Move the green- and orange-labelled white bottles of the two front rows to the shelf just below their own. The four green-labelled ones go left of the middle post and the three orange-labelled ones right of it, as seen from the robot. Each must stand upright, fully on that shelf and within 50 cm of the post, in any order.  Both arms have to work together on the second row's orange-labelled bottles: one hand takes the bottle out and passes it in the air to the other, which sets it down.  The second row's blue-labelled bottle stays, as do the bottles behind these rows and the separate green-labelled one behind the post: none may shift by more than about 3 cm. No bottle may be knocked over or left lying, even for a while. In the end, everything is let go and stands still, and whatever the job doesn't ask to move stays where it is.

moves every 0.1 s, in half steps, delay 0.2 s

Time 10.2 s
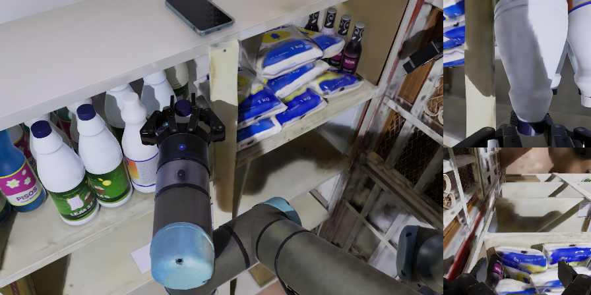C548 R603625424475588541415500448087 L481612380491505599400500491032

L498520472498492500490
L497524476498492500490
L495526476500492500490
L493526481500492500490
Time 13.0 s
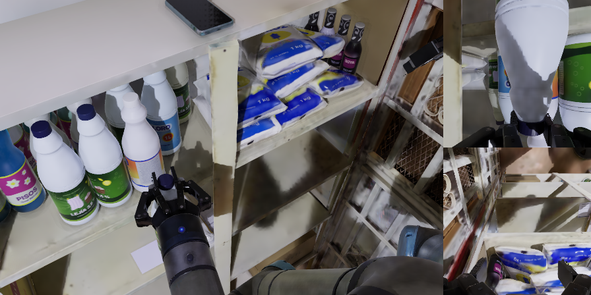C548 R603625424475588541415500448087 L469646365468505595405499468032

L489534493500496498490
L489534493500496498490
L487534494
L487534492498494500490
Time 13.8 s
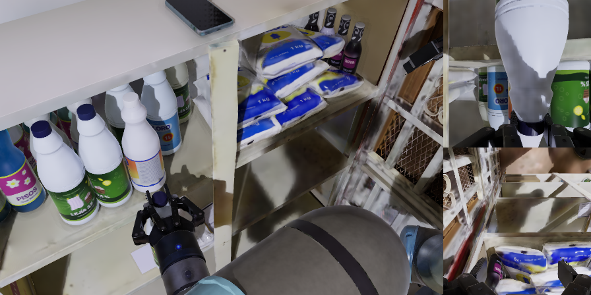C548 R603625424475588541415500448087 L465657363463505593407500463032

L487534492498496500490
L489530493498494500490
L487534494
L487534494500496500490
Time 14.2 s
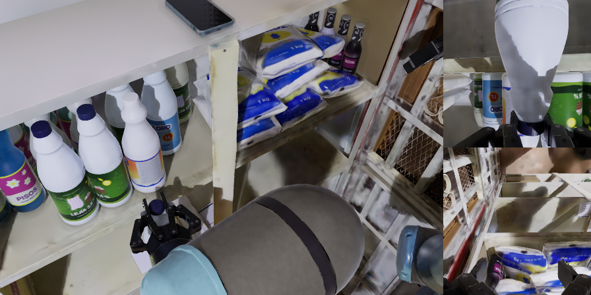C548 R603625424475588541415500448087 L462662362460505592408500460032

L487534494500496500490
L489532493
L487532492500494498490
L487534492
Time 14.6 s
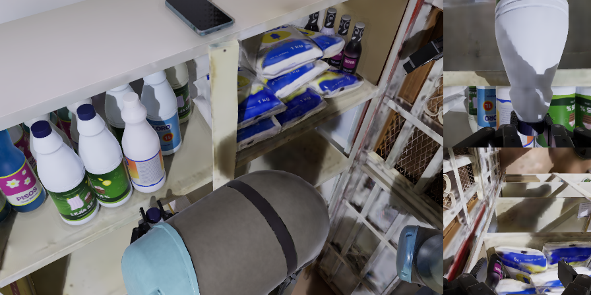C548 R603625424475588541415500448087 L460668361458505591409500458032

L487532494500494500490
L487532494
L487532496498496500490
L485532496498496500490
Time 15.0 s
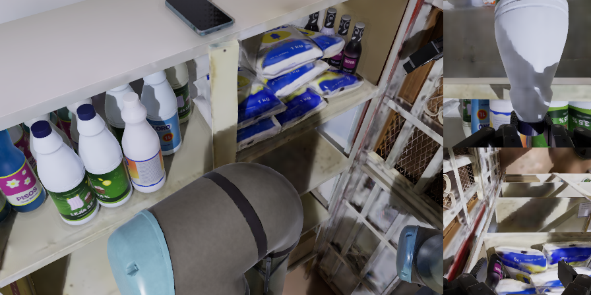C548 R603625424475588541415500448087 L458673360456505589410500455032

L486532498500494500490
L483532496
L483532496500496500490
L484530498498496498490
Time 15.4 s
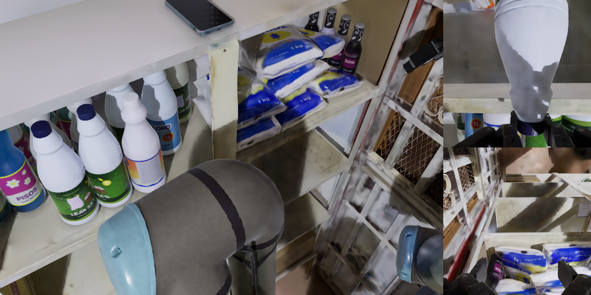C548 R603625424475588541415500448087 L456679359453505588412500453032

L482530502
L480530503500496500490
L480530503
L480528503500496500490
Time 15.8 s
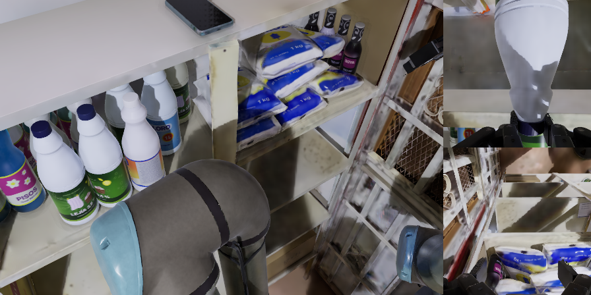C548 R603625424475588541415500448087 L453683359451506587413500451032

L478526505
L477526507500496500490
L477526507
L477524511498496500490
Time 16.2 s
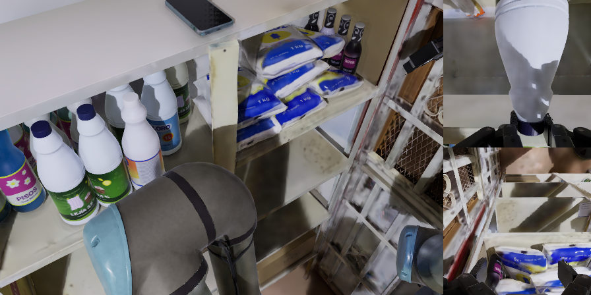C548 R603625424475588541415500448087 L449688360450505586414500449032

L477520511
L476520513498496498490
L476522513
L476520515
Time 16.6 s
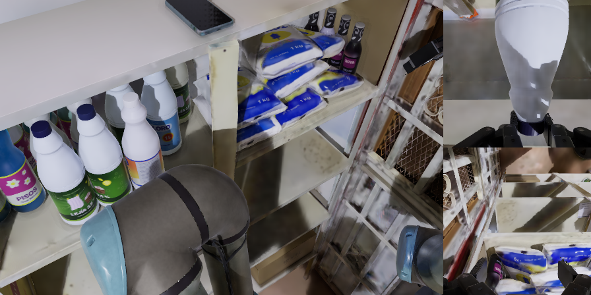C548 R603625424475588541415500448087 L445691362448505585415499448032

L474516518
L474514518
L474514518500498500490
L476516517
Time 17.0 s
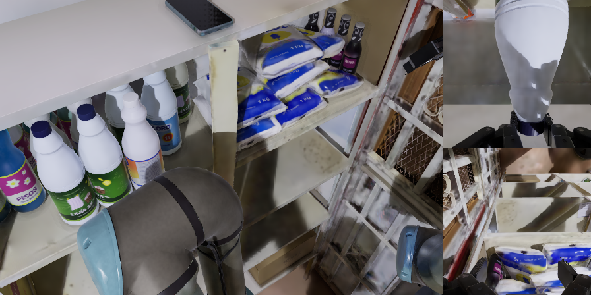C548 R603625424475588541415500448087 L440694365447505585415500447032

L476512519
L477510521
L475508522
L475508522
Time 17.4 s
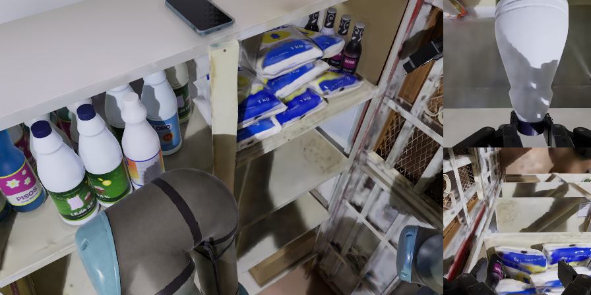C548 R603625424475588541415500448087 L436695369447505584415500447032

L475508522
L477508521
L477508521
L477508521
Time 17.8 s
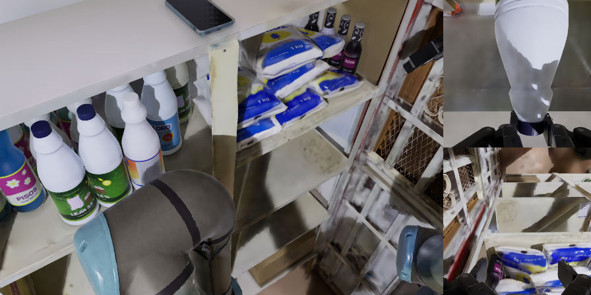C548 R603625424475588541415500448087 L431696373447505584416500447032

L477508521
L475506522
L477508521
L477506521
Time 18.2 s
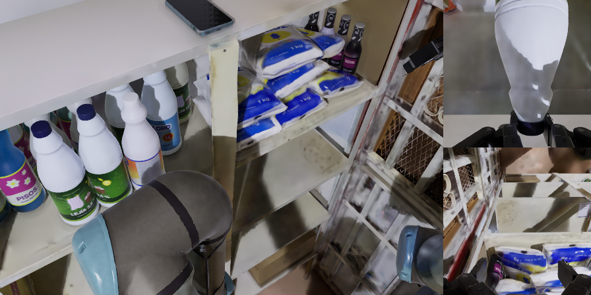C548 R603625424475588541415500448087 L427697377447505584416500447032

L477508521
L475506524
L475508522
L477506521
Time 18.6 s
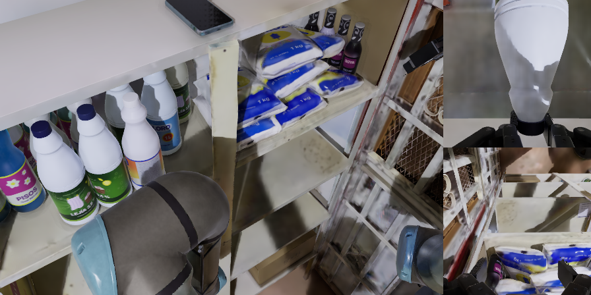C548 R603625424475588541415500448087 L423697381447505584416500447032

L480508519
L482506517
L484508514
L484506514
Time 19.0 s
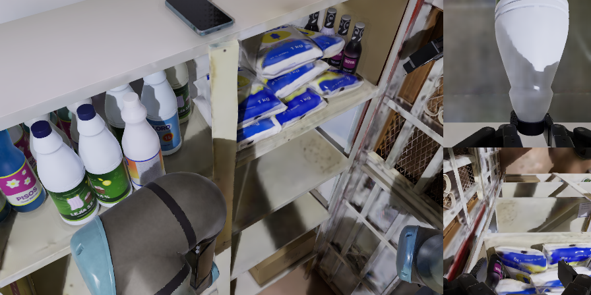C548 R603625424475588541415500448087 L419697384447505584416500447032

L486506514
L487506512
L487506510
L489506508
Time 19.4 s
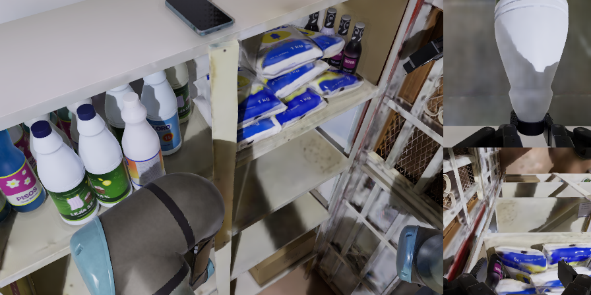C548 R603625424475588541415500448087 L417698387447505584416500447032

L489506508
L493506507
L493506507
L493506505
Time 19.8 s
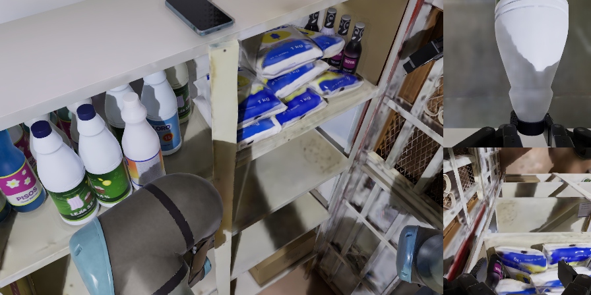C548 R603625424475588541415500448087 L415698389447505584416500447032

L493506505
L495506505
L496506503
L496508503
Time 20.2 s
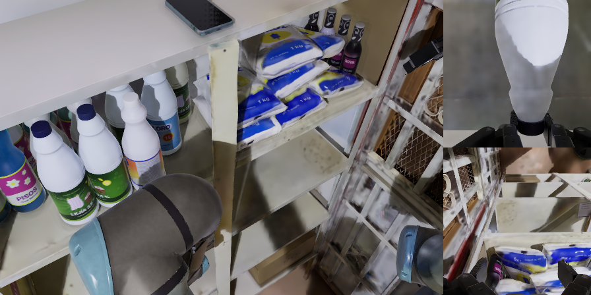C548 R603625424475588541415500448087 L414698390447505584416500447032

L496508503
L496508503
L496508503
L496508503
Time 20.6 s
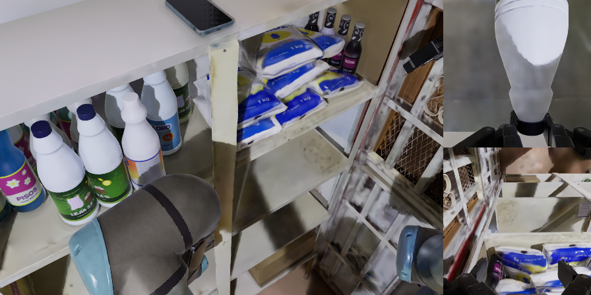C548 R603625424475588541415500448087 L413699390447505584416500447032

L498510502
L498510500
L500510500
L500508500
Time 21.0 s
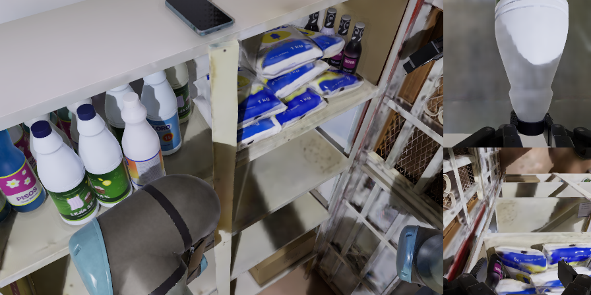C548 R603625424475588541415500448087 L413699391447505584416500447032

L500508500
L498510500
L498506500
L500506498
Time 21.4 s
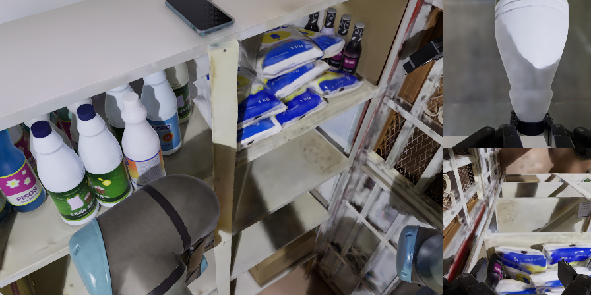C548 R603625424475588541415500448087 L413700391447505584416500447032

L500502498
hold
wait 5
R489500493502500502478 L500502500500498500524
R480500487506500503478 L500502500500498500524
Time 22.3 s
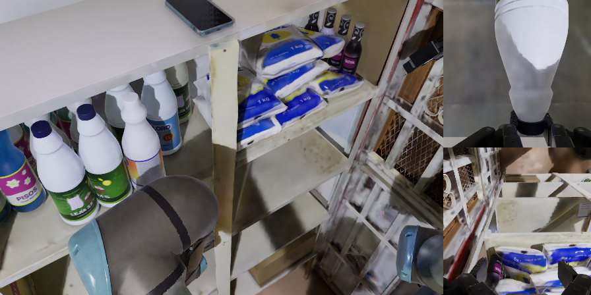C548 R603625424475588541415500448087 L412701391447505584416500446032

R471502482509500505478 L500500500500500500524
R472502484509500505492 L500502500500500500515
R470502484507500505500 L505500493
R470500484507500505500 L510498485
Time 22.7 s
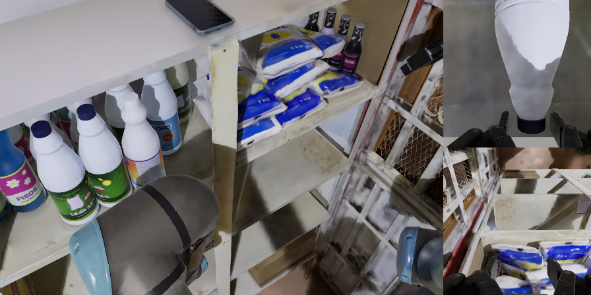C548 R599625422474585545415501448065 L413701391446505584416500446056

R471500482507500505500 L515502478
R471502482509500505500 L515498478
R471502482509500505500 L515498478
R469502482509500505500 L515496478
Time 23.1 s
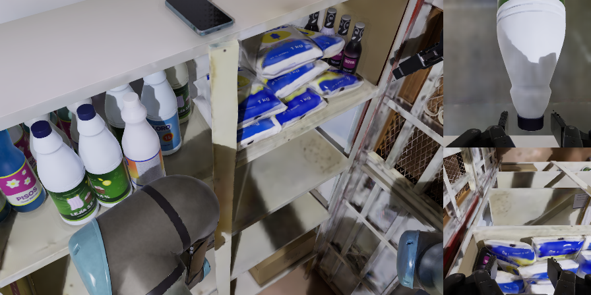C548 R594625419471583548415501448065 L415701388446505584416500446055

R472500484507500505500 L513496476
R472502484507500505500 L513496478
R474502483507500505500 L513496478
R471502482507500505500 L513494478
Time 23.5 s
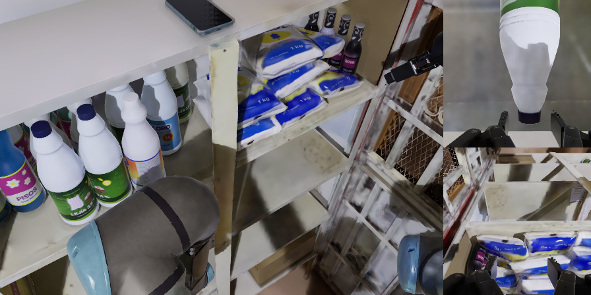C548 R589625416469579552415500448065 L417701384446505584416500446055

R471500482507500505500 L513492478
R471500482509500505500 L513492478
R472502484509500505500 L513492478
R474502483508500503500 L513492478
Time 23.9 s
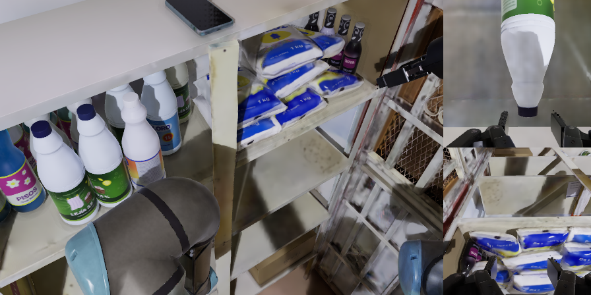C548 R584625413466576556415500448065 L419701380446505584416500446055

R474502483506498503500 L513490478500500500510
R473502481507498505500 L513490478500500500510
R471502482507500505500 L513490478500500500510
R469502482507500505500 L513492478
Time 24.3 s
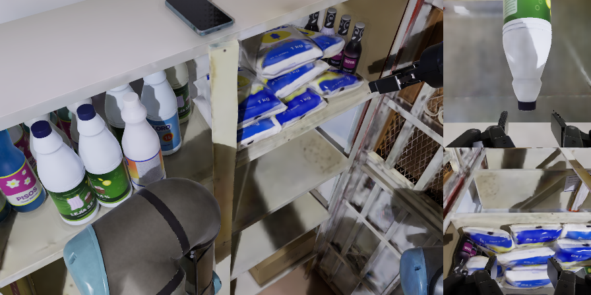C548 R580626410464572559415501448065 L422700376446505584416500446060

R471500482509500505500 L515492478
R472502484507500505500 L513492476
R471502482509500505500 L513490478
R472502484506500503500 L511490478
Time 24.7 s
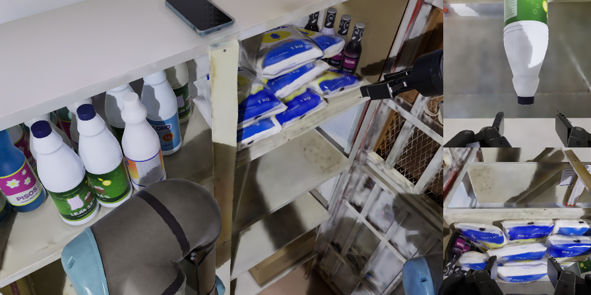C548 R574626407462568563415500448065 L424699372446505584416500446065

R474504483507500505500 L513490478
R474502483507500505500 L513492478
R472504484507500505500 L515492478
R472502484507500505500 L513490478
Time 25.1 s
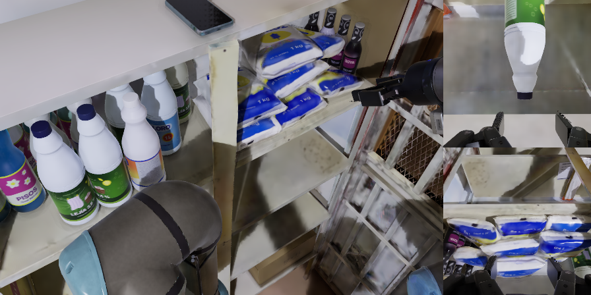C548 R569626404460563566415500448065 L427697368446505584416500446065

R472502484507500505500 L513490478
R471502482509500505500 L513490478
R471504482508500503500 L515492478
R474504483506500503500 L513490478
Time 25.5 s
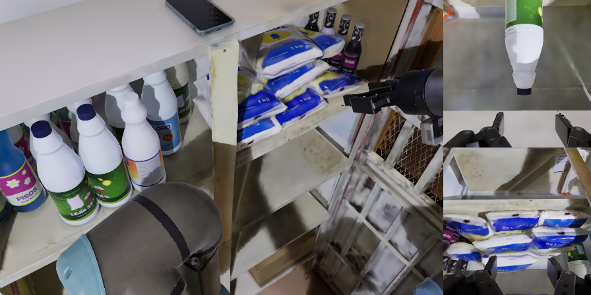C548 R564626400458559569415500448065 L429696364446505584416500446065

R474502483507500505500 L511488478
R472502484507500505500 L511486478
R471504482507500505500 L511486478498502500500
R472504484507500505500 L513486480
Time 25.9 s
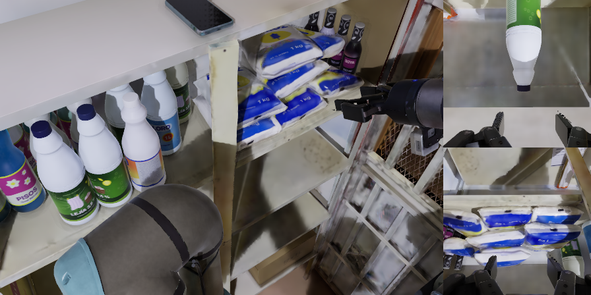C548 R559626397456554572415500448065 L431694360446505584416500446065

R473502481507500505500 L511486480
R472502484507500505500 L512486482
R471502482506500503500 L509482481
R472504484507500505500 L510480483500500498500
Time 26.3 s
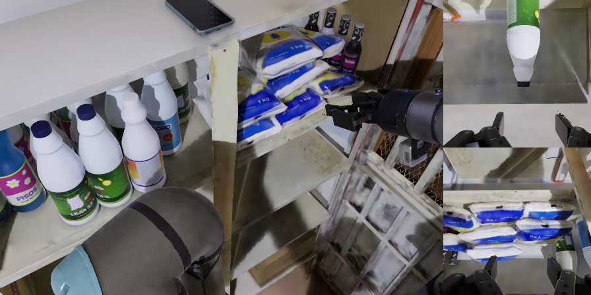C548 R554626394455549574415500448065 L433692357446506584416499446065

R471504482507498505500 L510480483
R472504484507498505500 L508480485
R472502484506498503500 L506478485498500498500
R472502484506500503500 L506476487
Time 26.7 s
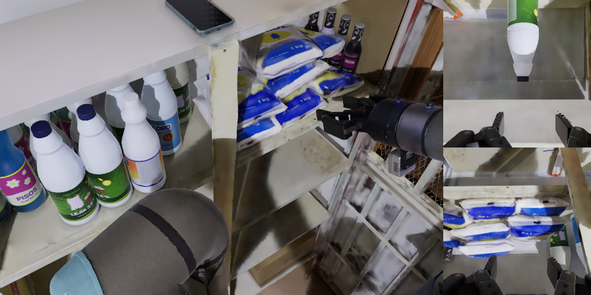C548 R549626391453545576415500447065 L435689354447507584416500446065

R472502486506500503500 L506476487
R470504486507500505500 L505476489498502500500
R470502486507498505500 L501474492
R470502484507498505500 L501474494496502499500
